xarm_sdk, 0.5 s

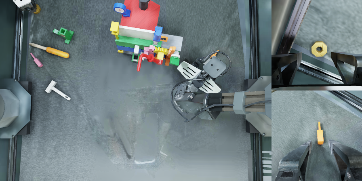R 155 -254 25, 67 -55 -50, -64 -77 0, 31. L 375 380 43, -1 1 -100, -90 -44 0, 54. Camera 2 -2 719, 8 1 -100, -1 -100 -1
right.set_servo_cartesian([155.3, -254.2, 25.2, -179.7, -59.8, -39.9])
right.set_gripper_position(441)
left.set_servo_cartesian([374.9, 380.2, 42.9, 179.7, 0.7, -63.7])
left.set_gripper_position(753)

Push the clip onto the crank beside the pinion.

right.set_servo_cartesian([161.9, -260.9, 20.1, -179.8, -59.9, -40.2])
right.set_gripper_position(455)
left.set_servo_cartesian([374.8, 380.3, 42.7, 179.7, 0.8, -63.8])
left.set_gripper_position(764)
